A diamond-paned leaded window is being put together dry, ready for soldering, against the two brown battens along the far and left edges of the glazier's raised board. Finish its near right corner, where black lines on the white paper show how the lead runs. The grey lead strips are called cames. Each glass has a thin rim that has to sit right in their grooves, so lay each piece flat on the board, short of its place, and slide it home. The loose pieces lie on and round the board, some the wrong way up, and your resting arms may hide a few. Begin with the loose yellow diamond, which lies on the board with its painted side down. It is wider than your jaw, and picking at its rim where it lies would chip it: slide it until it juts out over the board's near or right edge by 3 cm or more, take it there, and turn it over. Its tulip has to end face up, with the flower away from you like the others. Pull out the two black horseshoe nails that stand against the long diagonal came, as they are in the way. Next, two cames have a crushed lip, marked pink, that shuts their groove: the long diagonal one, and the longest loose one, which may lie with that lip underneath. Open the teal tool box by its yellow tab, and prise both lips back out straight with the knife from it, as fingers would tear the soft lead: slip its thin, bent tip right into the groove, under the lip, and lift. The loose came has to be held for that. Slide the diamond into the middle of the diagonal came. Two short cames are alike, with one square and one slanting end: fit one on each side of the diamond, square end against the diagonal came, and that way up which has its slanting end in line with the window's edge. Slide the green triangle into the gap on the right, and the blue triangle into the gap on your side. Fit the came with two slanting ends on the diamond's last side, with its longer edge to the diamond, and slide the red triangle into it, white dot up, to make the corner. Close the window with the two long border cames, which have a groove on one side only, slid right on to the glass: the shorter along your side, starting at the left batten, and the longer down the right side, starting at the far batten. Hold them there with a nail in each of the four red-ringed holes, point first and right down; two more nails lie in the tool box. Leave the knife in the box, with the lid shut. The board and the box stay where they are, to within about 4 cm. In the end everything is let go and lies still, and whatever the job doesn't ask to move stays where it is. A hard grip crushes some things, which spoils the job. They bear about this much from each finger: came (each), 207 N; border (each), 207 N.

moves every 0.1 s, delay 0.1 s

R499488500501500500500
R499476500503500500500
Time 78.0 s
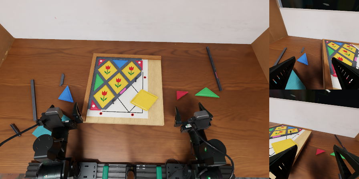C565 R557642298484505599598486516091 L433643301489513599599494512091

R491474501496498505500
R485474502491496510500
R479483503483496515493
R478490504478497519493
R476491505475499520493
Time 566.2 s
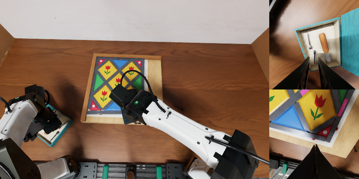C565 R500658292494598520594499535000 L410675284490599490430500571020

R444496488493446494500
R444497487493446494500
R445498486492445495500
R444499485491445496500
R444502485491445496500
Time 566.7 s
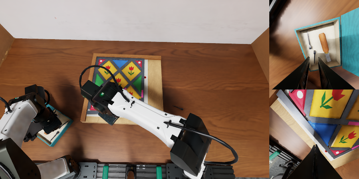C565 R481657293498600509554494584000 L410675284490599490430500571020

R443504484490445497500
R460503484492460500500
R477502485494475502500
R491496485495487502500
R493494485496493502500
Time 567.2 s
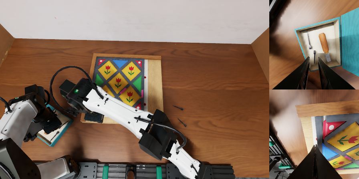C565 R466660294500600502508498600000 L410675284490599490430500571020

R494497485495495502500
R495499485495497502500
R495498486496497502500
R497498490497499501500
R499499494
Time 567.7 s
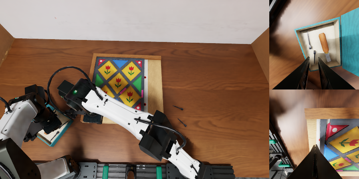C565 R465659291499600499503501600000 L410675284490599490430500571020

R500498498
hold
R501498500
R501498501
R501499501
hold
R501499501
R502499500
R502499501
R502499500
R502499500
R502499500
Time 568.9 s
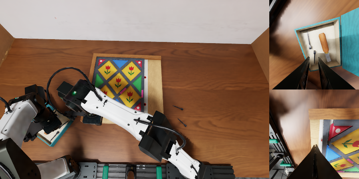C565 R465659290499600497503503600000 L410675284490599490430500571020

R501498501
R500497501
R500497501
R500497501
R500502502500500499500
R500506503
R499509503
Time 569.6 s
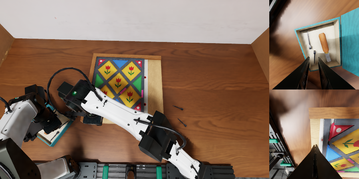C565 R465659290499600497503503600000 L410675284490599490430500571020

R499509502
R500512502499499498500
R499514503499499497500
R499517503499499497500
R498519503499499497500
R499519503498499497500
R499519503498499497500
R498519503498499497500
R499519503499499497500
R499519504499499497500
R499516503499499497500
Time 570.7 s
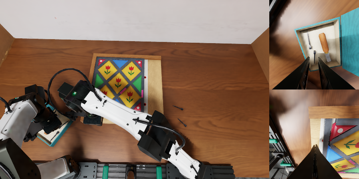C565 R465661290500600496503504600000 L410675284490599490430500571020

R500510502
R499503502
R499497503
R499496503
R499496502
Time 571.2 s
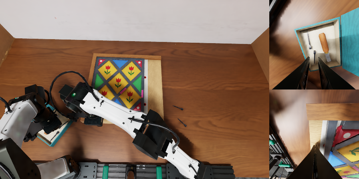C565 R465665290503600495502505600000 L410675284490599490430500571020

R500497502
R500498501
hold
R499499505501501501500
R498499509501501503500
R498499508
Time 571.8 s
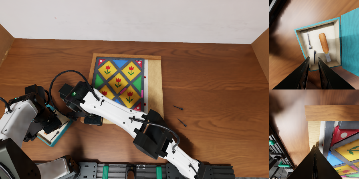C565 R465665291502600496502504600000 L410675284490599490430500571020

R498499508501500503500
R497499507
R497499507501499503500
R496500508502499503500
R498502508
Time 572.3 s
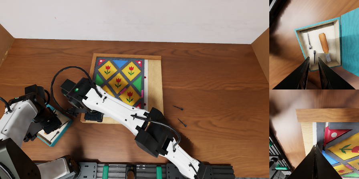C565 R464664295498600498503502600000 L410675284490599490430500571020

R499502507501499502500
R499502505
R499503502
R501503499
R501503498
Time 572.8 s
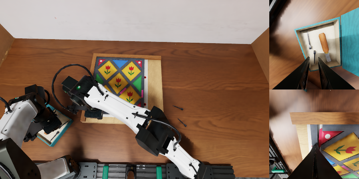C565 R463664297495600500502500600000 L410675284490599490430500571020

R501503498
R501503498
R501503498
R502502497
R502502498
R502502498
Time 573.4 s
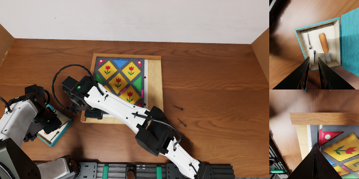C565 R463664298495600500502500600000 L410675284490599490430500571020

R502502498
R501495496
R500489495
R500489489505501498500
R496490488511501499500
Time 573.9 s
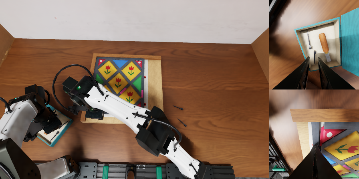C565 R464664297498600499502501600000 L410675284490599490430500571020

R496491487512501499500
R498492486511501499500
R498493489509501500500
R499495490508502500500
R498497491506501500500
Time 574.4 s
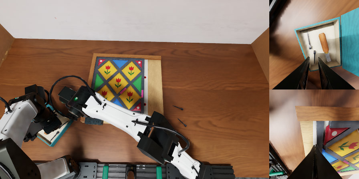C565 R465665293501599510501490599000 L410675284490599490430500571020

R496494495505501502500
R496495497503501503500
R496496496502501502500
R496496496
R496496497
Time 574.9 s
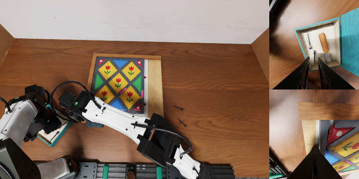C565 R465666292502599514501486599000 L410675284490599490430500571020

R496496497
R496496496
R496496497
R496496497
R497496497
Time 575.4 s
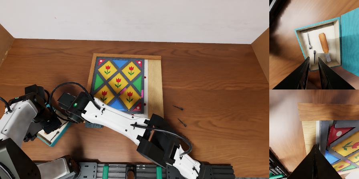C565 R465666292502599515502485599000 L410675284490599490430500571020

R498496499
R499496500
R499496501
R499496501
R499496501
R499496501
R499496501
R499496501
R499497501
R499498501
